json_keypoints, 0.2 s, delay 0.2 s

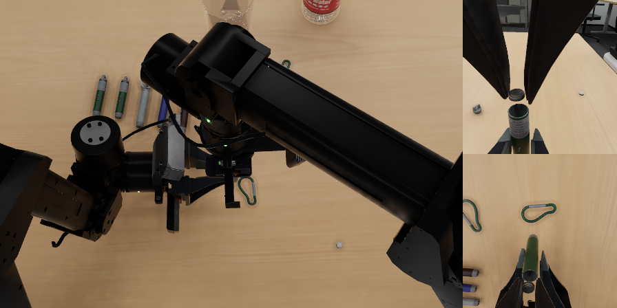R 266 34 123, 0 0 -100, -100 0 0, 8. L 265 40 75, 0 -100 -9, -100 0 0, 12. Camera 0 2 864, 35 4 -94, -2 -100 -5
{"right": {"points": [265.8, 34.1, 243.4, 279.6, 34.4, 123.4, 251.9, 34.5, 123.4]}, "left": {"points": [264.8, 160.0, 84.8, 249.1, 40.4, 74.6, 280.9, 40.4, 74.5]}}

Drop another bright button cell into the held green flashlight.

{"right": {"points": [266.7, 33.7, 234.8, 276.9, 34.5, 114.8, 256.9, 34.6, 114.8]}, "left": {"points": [264.8, 160.0, 84.8, 255.0, 40.4, 74.6, 275.0, 40.4, 74.5]}}
